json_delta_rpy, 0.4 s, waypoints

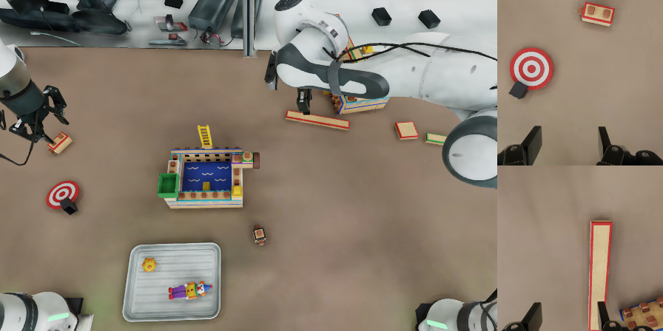R 624 -182 131, -5 -28 -96, 99 -17 0, 57. L 440 496 241, -1 -1 -100, 94 -33 0, 58. Camera 11 -1 904, 45 0 -89, 2 -100 1

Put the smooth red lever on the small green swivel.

{"right": {"position": {"x": 30.8, "y": -26.6, "z": -15.9}, "rotation": {"roll": 1.4, "pitch": 0.0, "yaw": -1.5}, "grip": 0.66}}
